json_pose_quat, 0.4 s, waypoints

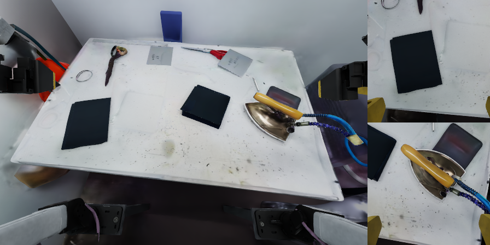R 284 -336 295, 45 6 -89, 8 -100 -3, 90. L 278 359 311, 49 0 -87, 1 -100 0, 94. Camera 63 12 552, 46 2 -89, 2 -100 -1
{"right": {"position": [0.284, -0.336, 0.295], "rotation": [0.023, -0.972, -0.035, -0.231], "gripper": 0.090}, "left": {"position": [0.278, 0.359, 0.311], "rotation": [0.000, -0.967, -0.007, -0.255], "gripper": 0.094}}

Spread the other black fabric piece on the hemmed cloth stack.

{"right": {"position": [0.273, -0.353, 0.299], "rotation": [-0.001, -0.974, 0.005, -0.228], "gripper": 0.092}, "left": {"rotation": [0.000, -0.967, -0.006, -0.255]}}
